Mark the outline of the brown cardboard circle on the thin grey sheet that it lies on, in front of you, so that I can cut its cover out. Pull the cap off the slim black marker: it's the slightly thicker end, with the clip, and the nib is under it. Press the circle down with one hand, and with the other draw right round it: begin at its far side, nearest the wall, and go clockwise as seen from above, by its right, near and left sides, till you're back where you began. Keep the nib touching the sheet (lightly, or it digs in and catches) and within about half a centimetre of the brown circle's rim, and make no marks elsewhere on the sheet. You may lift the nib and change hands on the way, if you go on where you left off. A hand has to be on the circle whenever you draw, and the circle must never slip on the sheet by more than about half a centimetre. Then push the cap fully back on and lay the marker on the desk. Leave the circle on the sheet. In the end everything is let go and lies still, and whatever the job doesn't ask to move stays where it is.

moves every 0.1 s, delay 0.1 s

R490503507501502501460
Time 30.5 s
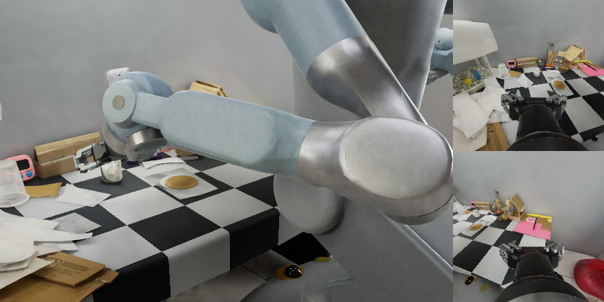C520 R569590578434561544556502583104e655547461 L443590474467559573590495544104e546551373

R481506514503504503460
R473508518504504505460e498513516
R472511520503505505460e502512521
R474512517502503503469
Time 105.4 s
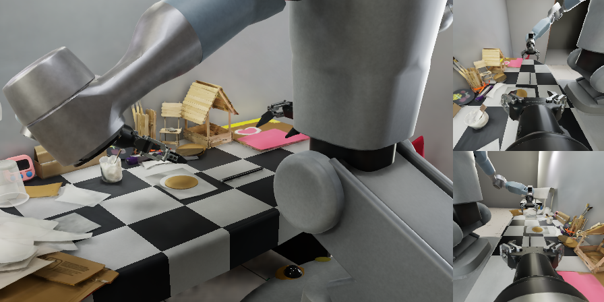C520 R523598549429539441436499577103e646517570 L471597506567550555564499423103e455538384

done
